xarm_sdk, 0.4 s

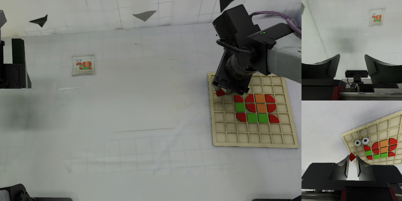R 304 -162 56, 31 -4 -95, -37 -93 -8, 23. L 275 350 148, 42 -1 -91, -1 -100 0, 87. Camera 6 11 682, 39 2 -92, 1 -100 -2
right.set_servo_cartesian([304.0, -162.4, 56.5, -175.1, -17.3, -23.2])
right.set_gripper_position(225)
left.set_servo_cartesian([275.0, 349.6, 148.1, 179.8, -24.7, -0.5])
left.set_gripper_position(850)

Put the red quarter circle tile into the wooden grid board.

right.set_servo_cartesian([300.3, -194.0, 53.7, -178.4, -13.3, -45.7])
right.set_gripper_position(166)
left.set_servo_cartesian([274.9, 349.4, 147.9, 179.8, -24.6, -0.5])
